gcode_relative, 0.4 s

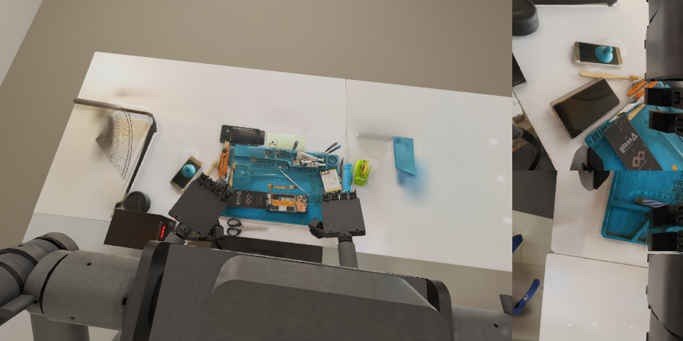R 225 -205 48, -26 -24 -94, -78 62 6, 71, tips -106 -35 153, -140 -108 149, -121 -131 148, -52 -80 42, -35 -101 41. L 209 220 151, 7 26 -96, 96 23 13, 76, tips -107 43 150, -142 125 146, -117 143 148, -47 84 40, -29 104 40. Camera 87 50 1035, 29 4 -96, 14 -99 0

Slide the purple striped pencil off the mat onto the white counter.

T1 G91 G1 X3.8 Y7.2 Z-6.5 A-0.1 B-0.1 C0.0 S69.8
T2 G91 G1 X0.0 Y0.0 Z0.0 A0.0 B0.0 C0.0 S74.8
